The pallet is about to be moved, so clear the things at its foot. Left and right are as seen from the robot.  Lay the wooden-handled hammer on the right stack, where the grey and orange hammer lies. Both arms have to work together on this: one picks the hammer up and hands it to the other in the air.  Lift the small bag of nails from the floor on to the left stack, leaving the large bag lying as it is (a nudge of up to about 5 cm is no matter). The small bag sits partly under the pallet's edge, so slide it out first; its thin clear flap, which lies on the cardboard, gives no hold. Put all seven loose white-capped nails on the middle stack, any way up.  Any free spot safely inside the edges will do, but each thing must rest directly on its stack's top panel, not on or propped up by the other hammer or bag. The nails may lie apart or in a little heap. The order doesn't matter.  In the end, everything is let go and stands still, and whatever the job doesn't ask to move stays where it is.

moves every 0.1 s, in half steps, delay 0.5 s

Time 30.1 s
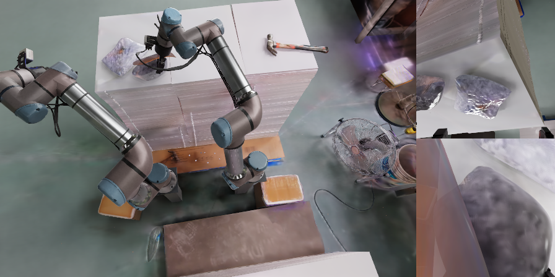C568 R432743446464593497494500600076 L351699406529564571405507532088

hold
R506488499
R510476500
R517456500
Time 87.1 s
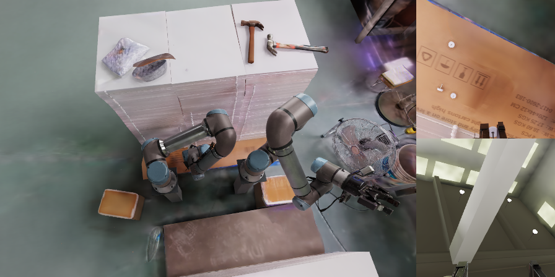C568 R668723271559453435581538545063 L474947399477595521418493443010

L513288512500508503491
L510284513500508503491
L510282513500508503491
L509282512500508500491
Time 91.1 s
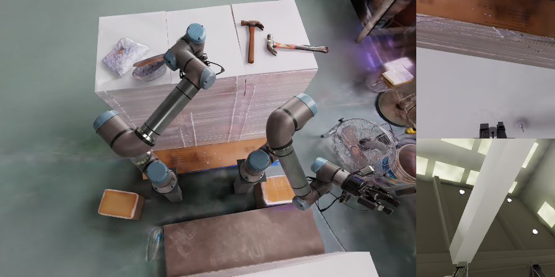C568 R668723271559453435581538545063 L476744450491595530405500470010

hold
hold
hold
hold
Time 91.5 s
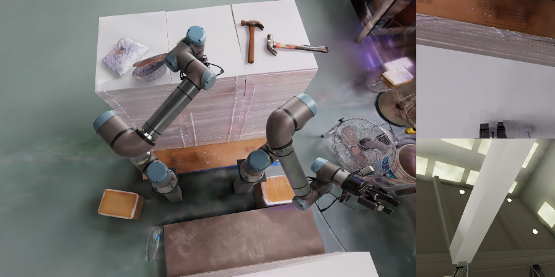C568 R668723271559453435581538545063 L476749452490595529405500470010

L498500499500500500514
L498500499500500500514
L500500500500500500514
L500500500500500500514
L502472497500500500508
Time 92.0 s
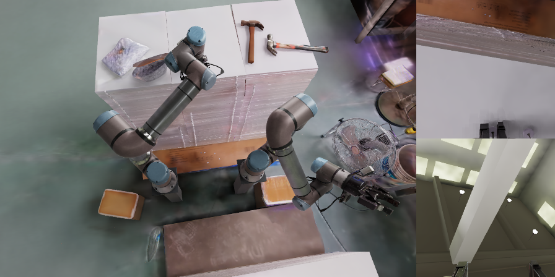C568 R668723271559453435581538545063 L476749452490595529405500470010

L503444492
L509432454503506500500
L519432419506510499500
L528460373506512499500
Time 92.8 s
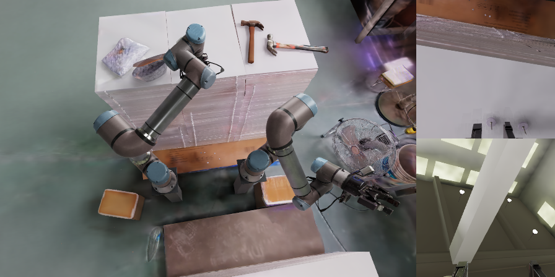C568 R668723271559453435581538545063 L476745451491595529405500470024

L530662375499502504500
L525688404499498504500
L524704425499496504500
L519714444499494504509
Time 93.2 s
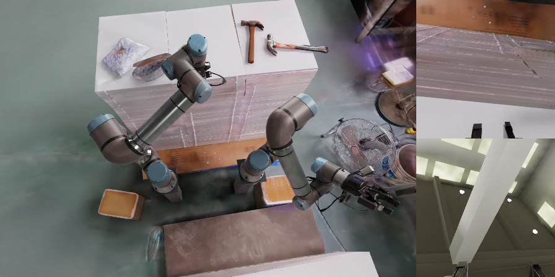C568 R668723271559453435581538545063 L480742433493594532403501475024

L518720456499494504509
L514722465499492504509
L513724472499492504509
L510724477499492504500
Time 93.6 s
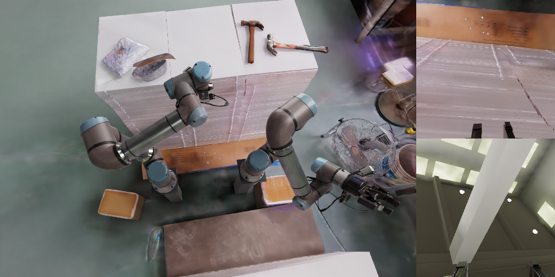C568 R668723271559453435581538545063 L484756418492594532403500477024

L509726482499492504500
L508726483499492504500
L506726485499492504500
L505726486499492504500
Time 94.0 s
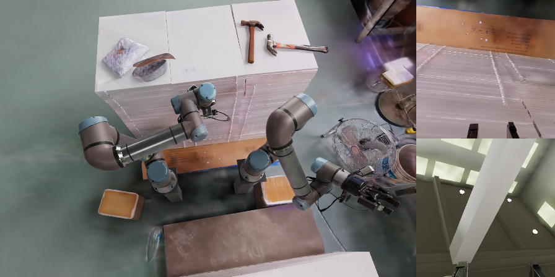C568 R668723271559453435581538545063 L486782411490594532403498475031

L504726488499490504500
L503726490499490504500
L503726490500492503500
L500726490500492503500
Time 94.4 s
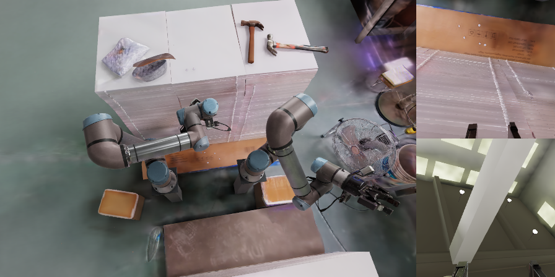C568 R668723271559453435581538545063 L488809409487594531404496471033

L500726490500492503500
L497726490500492503500
L496726492502492501500
L494726491502492501500
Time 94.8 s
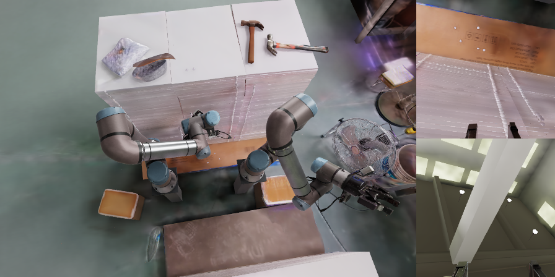C568 R668723271559453435581538545063 L489840407484594530406494467033

L493726492503492502500
L490726493503494502500
L489726494503494502500
L488726496503494500500
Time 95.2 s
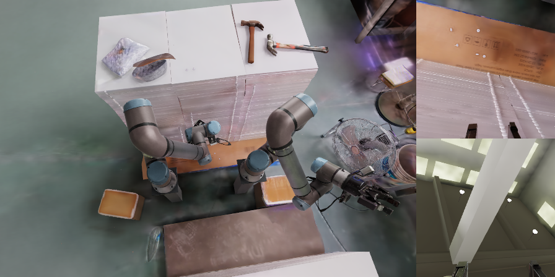C568 R668723271559453435581538545063 L490867407482594529407494464033

L488726499504494498500
L486726502504494498500
L485728504504494498500
L481726508505494496500
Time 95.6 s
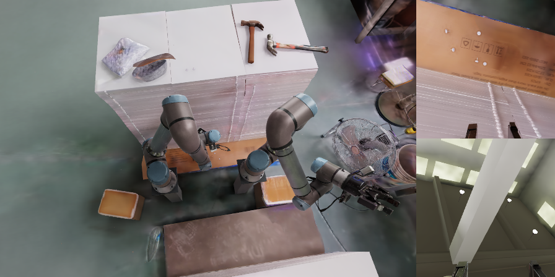C568 R668723271559453435581538545063 L490890406481594529408494461033

L480724513505494496500
L477712518505494496500
L476700522507494498500
L475678526507496498500
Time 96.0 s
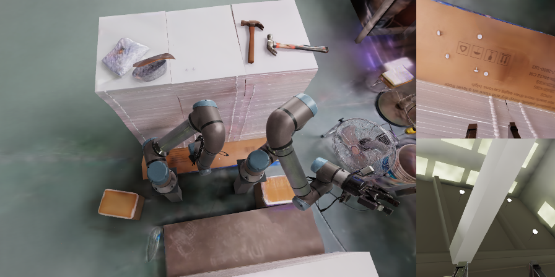C568 R668723271559453435581538545063 L489917406480593530409494459033

L477660528507496498500
L477636528505498496500
L479616527
L484582518
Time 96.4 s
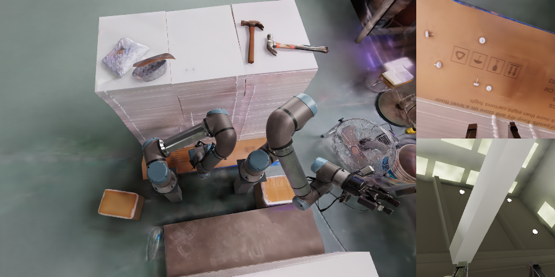C568 R668723271559453435581538545063 L487944407481593532410496457033

L489554512
L492530507
L495516504
L496508502
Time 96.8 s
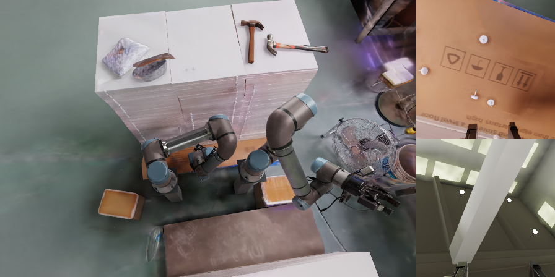C568 R668723271559453435581538545063 L485967411482592534411499455033

L499504502
hold
hold
hold
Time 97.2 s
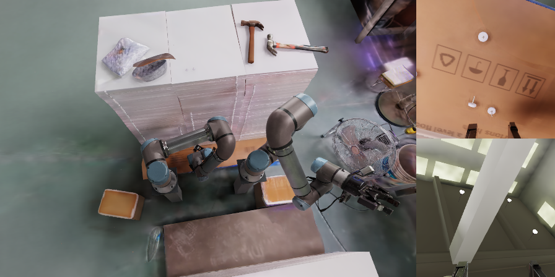C568 R668723271559453435581538545063 L483974412482592534411500455033

hold
L497512508
L492528517
L488548526500498500500
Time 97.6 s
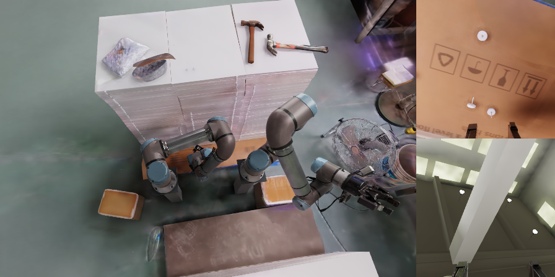C568 R668723271559453435581538545063 L483975413482592534411500455033

L483564530
L483568530
L484566528
L488556523
L490546517
L493532512500500500468
L495520506500500500468
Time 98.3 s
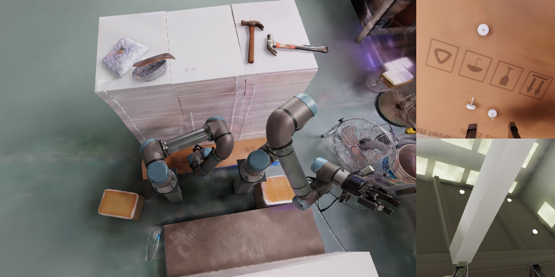C568 R668723271559453435581538545063 L482980415482592534411500454033

L498512503500500500468
L499506502
L499502502500500500480
L497502500500500500495
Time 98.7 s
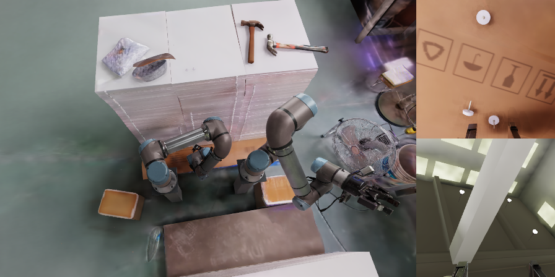C568 R668723271559453435581538545063 L480986418482592534411500454033

L500486497502500501500
L502470494503500502500
L506448489506500502500
L512426487506500502500
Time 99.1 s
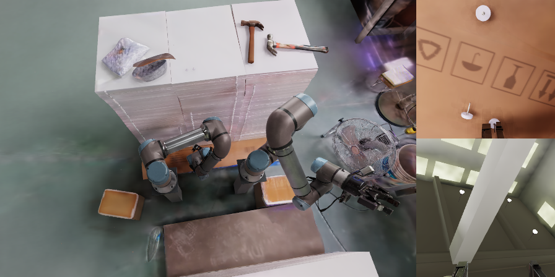C568 R668723271559453435581538545063 L480989419482592534411500454004

L515406484508498503500
L516388482508498503500
L516372482508498503500
L514360481506498505500
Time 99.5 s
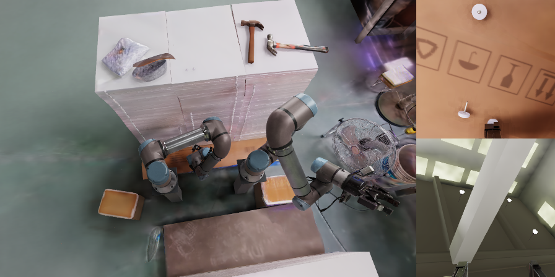C568 R668723271559453435581538545063 L479989419481592534411499454001

L516358482506500505500
L515360484505500504500
L512370487
L511380488503500502500
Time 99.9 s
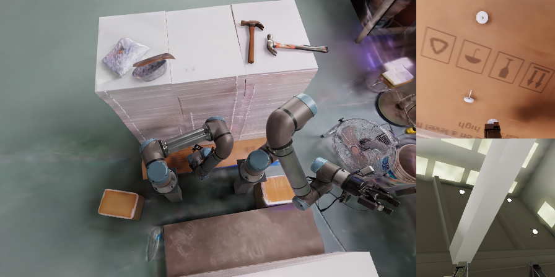C568 R668723271559453435581538545063 L480980417480591537411499453001

L509412492
L506440495
L505464496
L504480498
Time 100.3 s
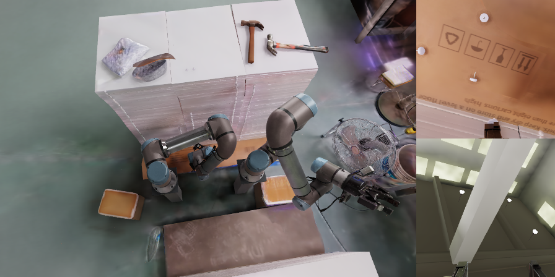C568 R668723271559453435581538545063 L482964415478589539412499453001

L503490500
L503494500
L503496500
hold
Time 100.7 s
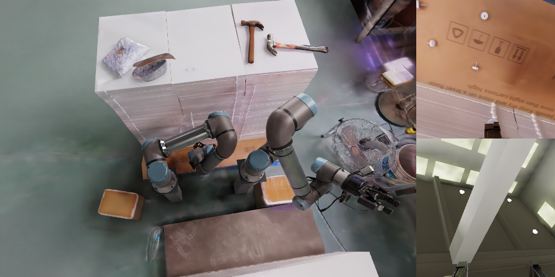C568 R668723271559453435581538545063 L483950414477589540412498453001

hold
hold
hold
hold
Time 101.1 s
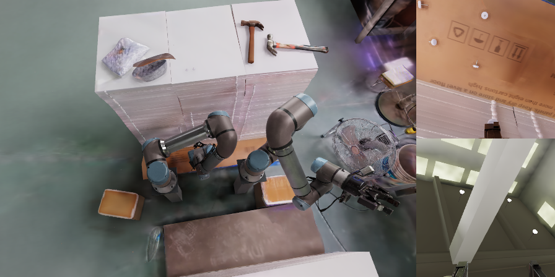C568 R668723271559453435581538545063 L483949414477589540412498453001

L503470500
L504436501499502502500
L507394500498502503500
L510360500
L513330500495502504500
L513310500495504504500
L513298500495504504500
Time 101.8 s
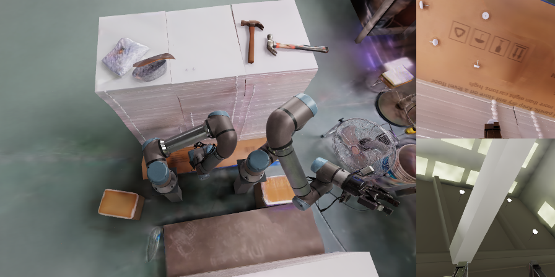C568 R668723271559453435581538545063 L484947414477589540412499453001

L510290500495504504500
L508286499496504502500
L508284499496504502500
L508284499496504502500
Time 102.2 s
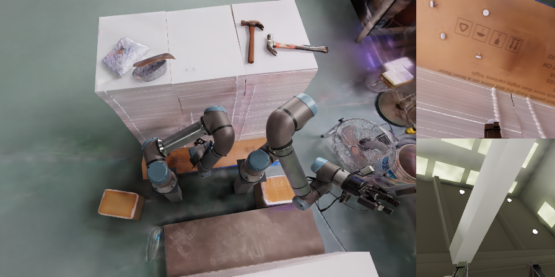C568 R668723271559453435581538545063 L485932414476589540411497454001

L507284498496506499500
L507284498496506499500
L504282498496506499500
L504282498497506500500
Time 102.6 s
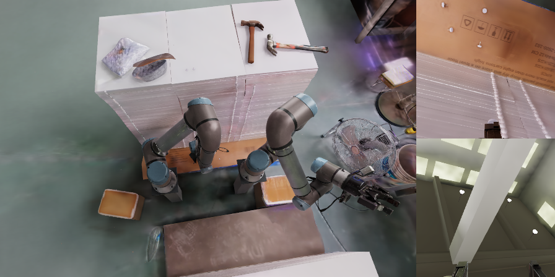C568 R668723271559453435581538545063 L487907414476589538411495455001

L507282498498506499500
L505280496498506499500
L505280496498506499500
L505280496498506499500
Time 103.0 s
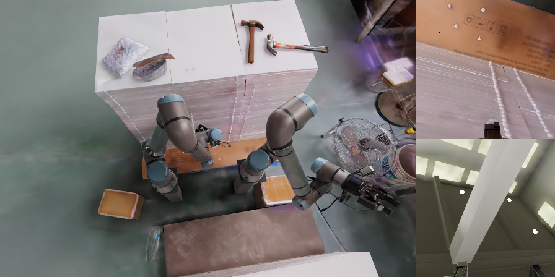C568 R668723271559453435581538545063 L489884414476590538410494457001

L504280495498506499500
L502280497500508497500
L502280497500508497500
L501280498500508497500
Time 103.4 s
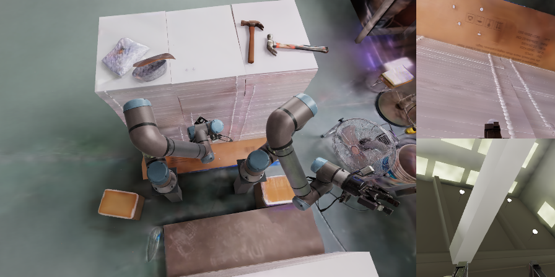C568 R668723271559453435581538545063 L490855414478590537409494460001

L500280500500508497500
L499280502498508496500
L499280504499508494500
L497280508499508494500
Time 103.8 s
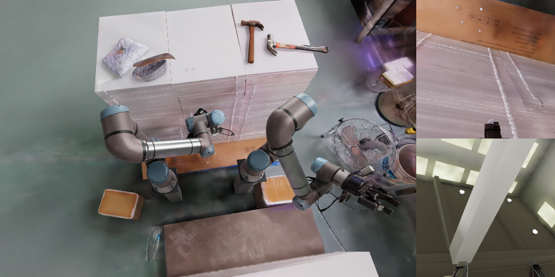C568 R668723271559453435581538545063 L491832413479590537408494462001

L496280512501506496500
L494280521501506496500
L494282528501506496500
L491286546501506496500
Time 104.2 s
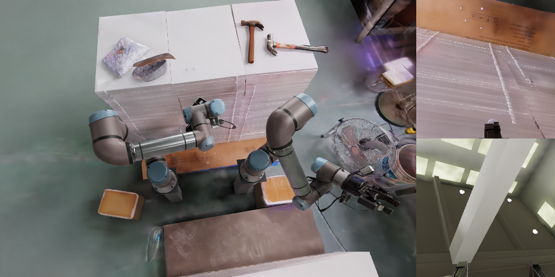C568 R668723271559453435581538545063 L491803413481591538406495465001

L490292560501506496500
L484316591501506496500
L481338618
L478382642
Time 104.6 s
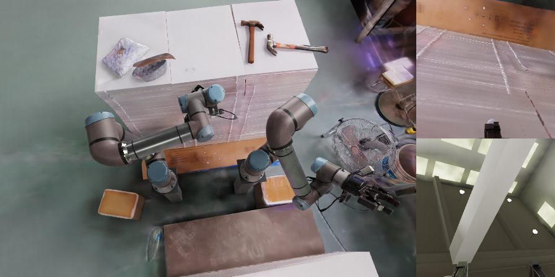C568 R668723271559453435581538545063 L491776415485591538405497468001

L477418656
L477458656498500499500
L479486650
L482518620496498499500
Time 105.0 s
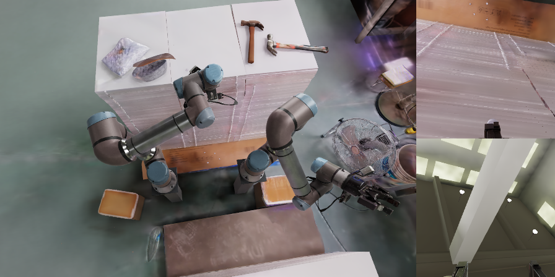C568 R668723271559453435581538545063 L490752422487591539404499470001

L486540592
L491550558
L495554536
L497544520
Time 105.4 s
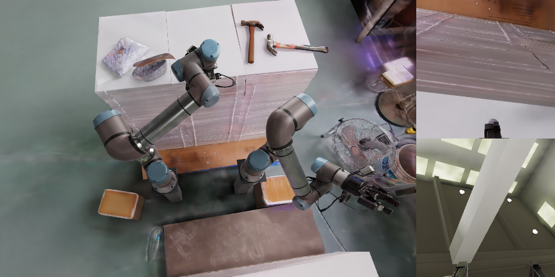C568 R668723271559453435581538545063 L488740439488591539404500471001

L499532512
L501520506
L500512503
L499506502
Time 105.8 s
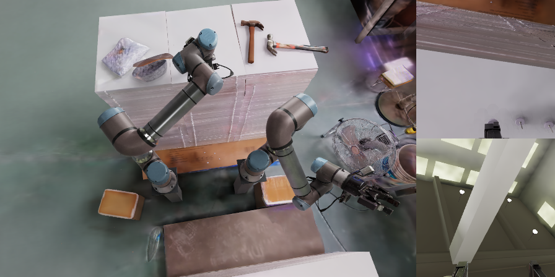C568 R668723271559453435581538545063 L486743451488592538404500471001

L499504502
hold
hold
hold
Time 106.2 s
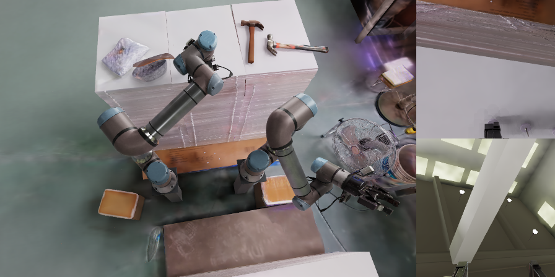C568 R668723271559453435581538545063 L486747453488592538404500471001

hold
L500500500500498500514
L500500500500498500514
L500500500500498500514
L500500500500500500514
L502470494
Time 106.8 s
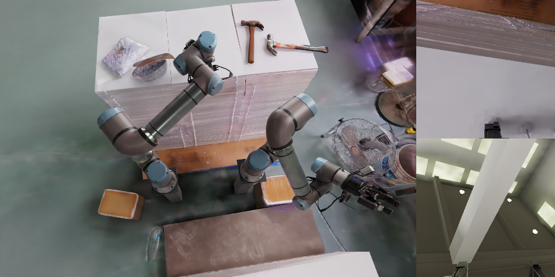C568 R668723271559453435581538545063 L486748453488592537404500471001

L506442489
L512436451500506500500
L518438413500512500500
L525468368498516499500
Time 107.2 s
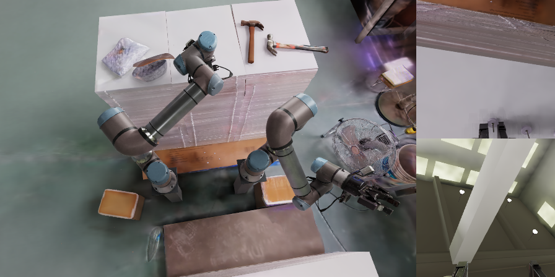C568 R668723271559453435581538545063 L486748453488592537405500470011

L529494336498518499500
L530546327496516499500
L529588329494514501500
L525634354494510501500
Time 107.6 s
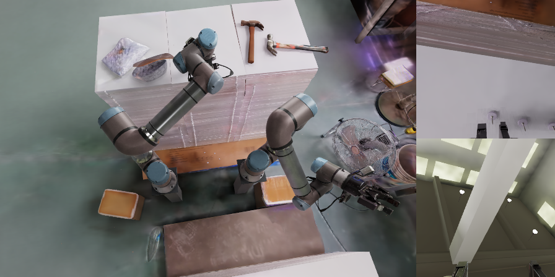C568 R668723271559453435581538545063 L486743451488592537404500471015

L521666376493506502500
L518690406494504501500
L516706426493502502500
L512714444495500504518
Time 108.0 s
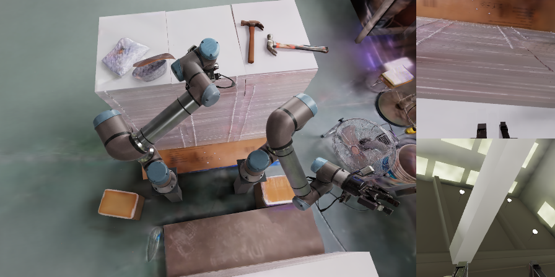C568 R668723271559453435581538545063 L489741436491592537403500476015

L509720454495498504518
L508722463495498504518
L506724469496498502518
L505724474496496502506
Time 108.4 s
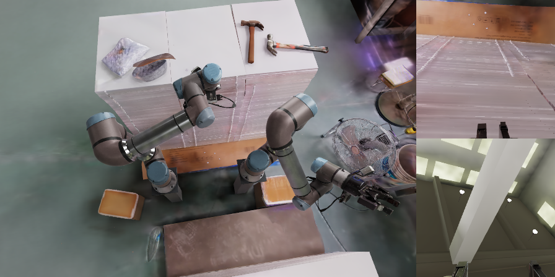C568 R668723271559453435581538545063 L493760418491593535402498480015

L504726478
L504726481496496502500
L502726484
L501726486496496502500
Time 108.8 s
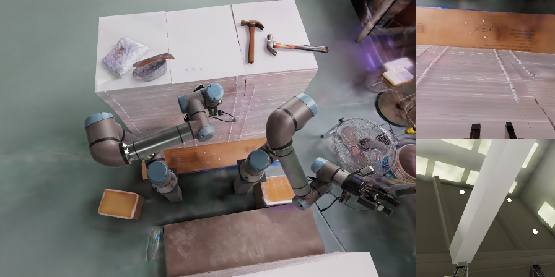C568 R668723271559453435581538545063 L494786412490594533402496479030

L498726486
L498724486498496503500
L497724488
L495724486499496502500
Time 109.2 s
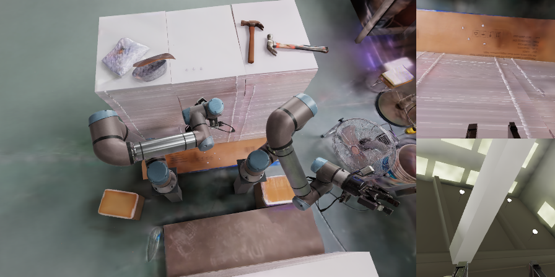C568 R668723271559453435581538545063 L495810410489594532403495478033

L494724488
L492724487499496502500
L491724488
L491724488500496500500
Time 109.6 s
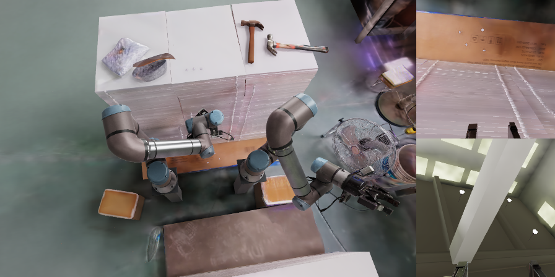C568 R668723271559453435581538545063 L496837409487595530403494477033

L490724490
L489724492
L488724493501496498500
L486724495
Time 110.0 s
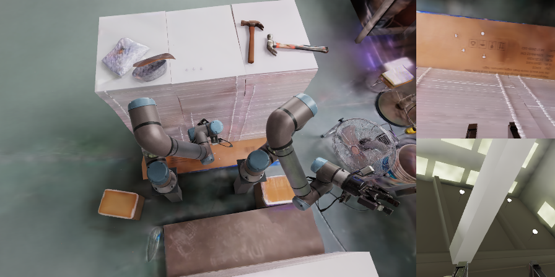C568 R668723271559453435581538545063 L496864408486595530403494475033

L488724496
L486724499504498498500
L485724504505498496500
L484722508505498496500
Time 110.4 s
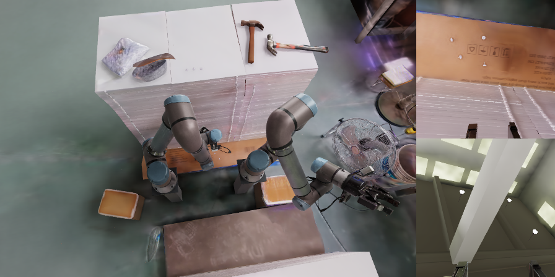C568 R668723271559453435581538545063 L495894407485594529404493473033

L482720511508498496500
L481708518508498496500
L479696522508498496500
L481674526508498496500
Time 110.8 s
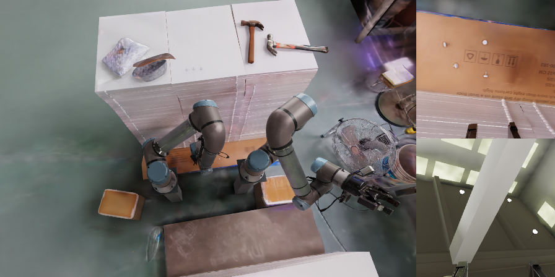C568 R668723271559453435581538545063 L494921406485594530404494472033

L481656528508498496500
L484632528508500496500
L487614528507500498500
L490580520506500499500
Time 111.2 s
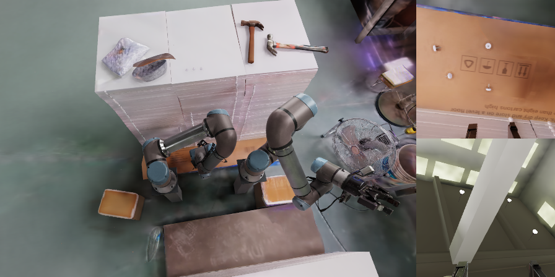C568 R668723271559453435581538545063 L493948408486594532404496471033

L493550512
L497528508
L498512503
L499506502
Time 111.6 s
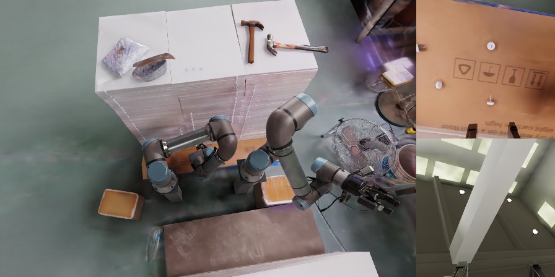C568 R668723271559453435581538545063 L491967411488593535405499470033

hold
hold
hold
hold
